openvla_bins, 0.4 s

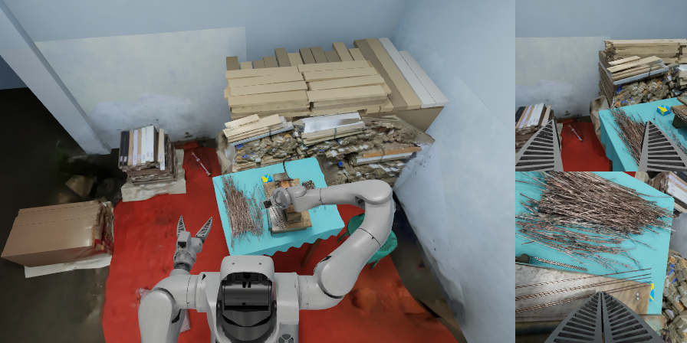R 80 151 1378, -17 17 97, -36 -93 10, 0. L -270 211 1180, 3 -60 80, 100 3 -1, 119. Camera 1353, 0 -55 -83

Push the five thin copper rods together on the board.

131 140 133 128 128 128 0 128 128 128 128 128 128 253
